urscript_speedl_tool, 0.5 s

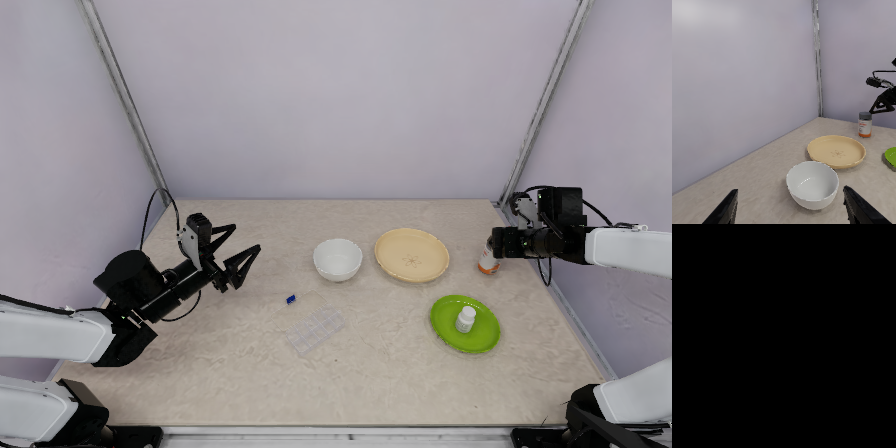R 405 518 565, 0 67 75, -100 1 -1, 76. L -178 412 456, 68 -14 72, 73 11 -67, 70. Camera 653, 0 63 77, 100 0 0

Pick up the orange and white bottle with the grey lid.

speedl(in_tool([-0.002, -0.003, 0.050, 0.01, 0.01, 0.00]), a=5) # right
rq_move(40) # right
speedl(in_tool([0.000, 0.000, 0.000, 0.00, 0.00, 0.00]), a=5) # left
rq_move(59) # left
